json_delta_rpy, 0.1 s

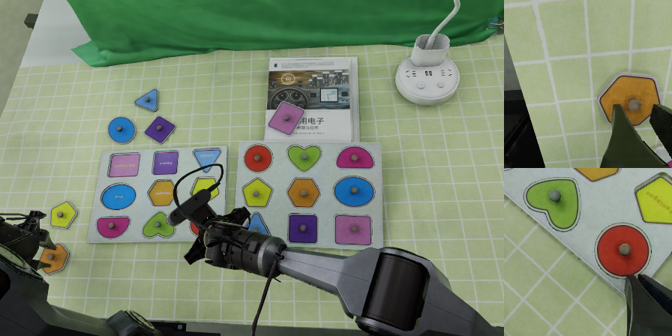R 222 183 33, 33 31 -89, 68 -73 0, 4. L 160 538 33, 0 0 -100, 100 -8 0, 30. Camera 1 -5 837, 41 13 -90, 6 -99 -12

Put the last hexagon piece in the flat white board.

{"right": {"position": {"x": 0.1, "y": 0.4, "z": -2.0}}, "left": {"position": {"x": -0.7, "y": -1.5, "z": -6.0}, "rotation": {"roll": -0.3, "pitch": 0.4, "yaw": 0.0}, "grip": 0.26}}
